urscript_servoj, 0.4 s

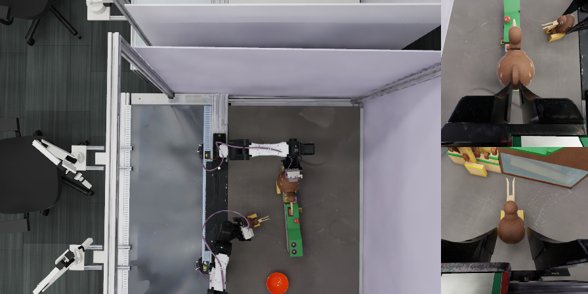R joints 81 70 24 -3 51 41, 156 -75 60, 82 29 -49, 33 -94 0, 70. L joints 1 103 88 -70 56 84, 354 196 169, 7 -83 -55, -100 -9 0, 13. Camera 56 289 2009, -3 2 -100, 100 1 -3
servoj([1.4068, 1.2151, 0.4149, -0.0473, 0.8922, 0.7082]) # right
rq_move(53) # right
servoj([0.0252, 1.7922, 1.5400, -1.2160, 0.9860, 1.4683]) # left
rq_move(218) # left

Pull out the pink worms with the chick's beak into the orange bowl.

servoj([1.3950, 1.2176, 0.4122, -0.0308, 0.8650, 0.6865]) # right
rq_move(51) # right
rq_move(255) # left
